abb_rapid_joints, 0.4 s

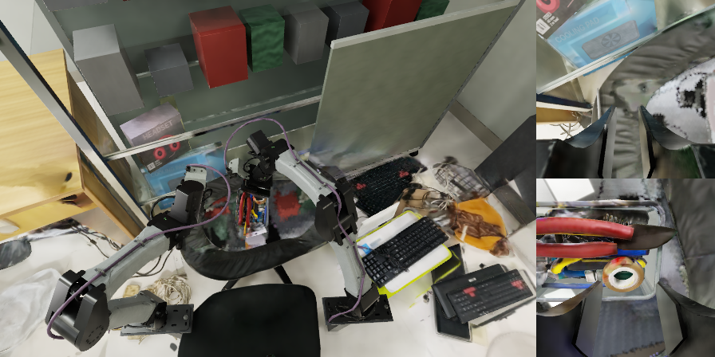R joints 34 130 122 -66 -20 -50, 387 -11 505, 3 44 -90, 100 -5 1, 56. L joints -31 72 46 -7 -29 -5, 344 196 561, 88 4 -47, -6 -98 -19, 22. Camera -150 -11 1383, 56 -4 -83, -5 -100 1
T_ROB_R: MoveAbsJ [33.6,130.0,122.4,-65.6,-20.5,-50.1], vmax, fine, tool0;
T_ROB_R: g_MoveTo 55.7;
T_ROB_L: MoveAbsJ [-31.1,72.2,46.0,-6.7,-29.3,-5.3], vmax, fine, tool0;
T_ROB_L: g_MoveTo 22.4;

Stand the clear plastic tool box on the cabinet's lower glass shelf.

T_ROB_R: MoveAbsJ [32.1,124.1,120.2,-69.4,-18.4,-44.3], vmax, fine, tool0;
T_ROB_R: g_MoveTo 54.9;
T_ROB_L: g_MoveTo 22.3;
